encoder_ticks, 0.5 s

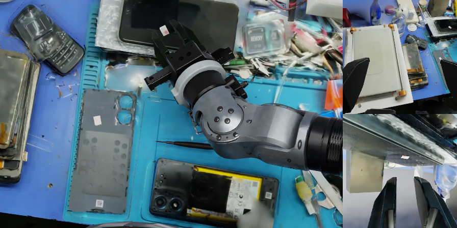R joints -74 -47 88 -14 -98 -2 45, 321 -2 80, 72 42 -56, -53 84 -6, 19. L joints 61 56 110 -32 -83 63 -47, 150 288 272, 77 -27 -58, -32 -95 2, 82. Camera 147 -5 860, 9 -1 -100, 2 -100 1
1202,1518,3052,1885,937,2024,2556,19,2737,2686,3297,1688,1099,2764,1516,82

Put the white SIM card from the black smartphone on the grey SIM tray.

1203,1517,3053,1887,940,2031,2556,19,2737,2686,3297,1688,1099,2764,1516,82
